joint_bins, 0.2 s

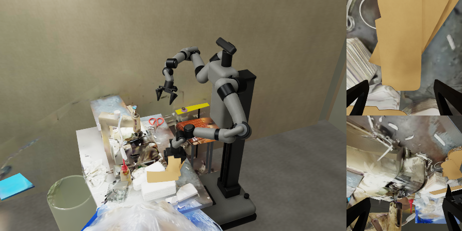R joints 50 100 90 -148 -55 -65 -13, 321 -164 279, 37 30 -88, -65 76 -2, 89. L joints -10 60 -36 -128 -43 31 -78, 379 207 86, 3 0 -100, -98 20 -3, 79. Camera 812 1451 1320, -27 -78 -56, -95 32 0

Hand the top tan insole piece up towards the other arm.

128 130 127 129 126 129 129 252 129 124 128 134 128 127 129 223
